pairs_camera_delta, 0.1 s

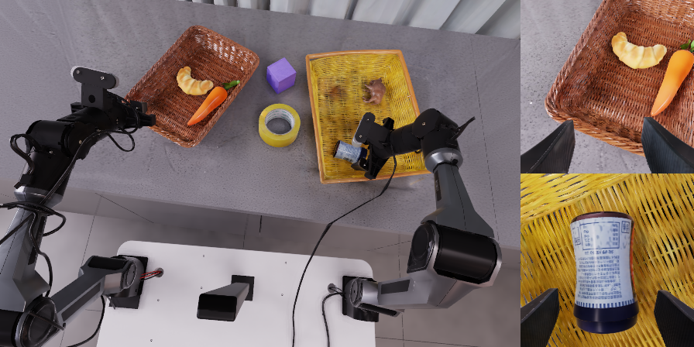R 258 -51 789, -34 16 93, 40 -86 30, 71. L -277 -147 657, 11 -43 90, 98 17 -3, 49. Camera 771, 1 -32 -95

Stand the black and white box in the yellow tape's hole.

R: position x=-3 y=+2 z=+8 rotation rx=-1.6 ry=+1.0 rz=-1.4 grip=-1 | L: position x=+0 y=+0 z=+0 grip=+1
